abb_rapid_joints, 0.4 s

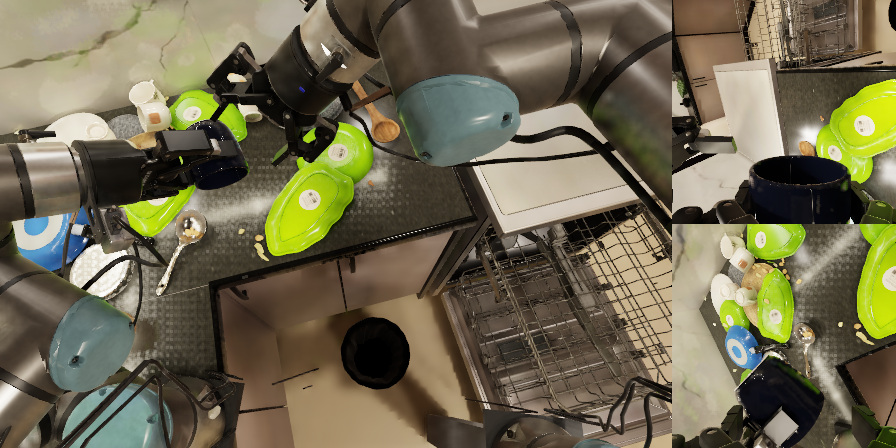R joints 111 -93 101 -109 -49 -143, 363 161 379, -9 67 -74, -24 -73 -64, 87. L joints 70 -130 143 -153 -113 -50, 350 208 339, 53 -61 -59, -8 66 -75, 76. Camera 77 -10 771, 41 10 -91, 11 -99 -6
T_ROB_R: MoveAbsJ [110.7,-93.5,100.7,-109.1,-48.9,-142.9], vmax, fine, tool0;
T_ROB_R: g_MoveTo 87.2;
T_ROB_L: MoveAbsJ [70.4,-129.8,142.8,-153.1,-113.4,-49.8], vmax, fine, tool0;
T_ROB_L: g_MoveTo 75.9;

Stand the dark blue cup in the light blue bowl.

T_ROB_R: MoveAbsJ [112.1,-96.6,109.2,-126.3,-52.9,-155.7], vmax, fine, tool0;
T_ROB_L: MoveAbsJ [70.2,-130.1,143.3,-153.4,-113.2,-107.6], vmax, fine, tool0;
T_ROB_L: g_MoveTo 35.6;
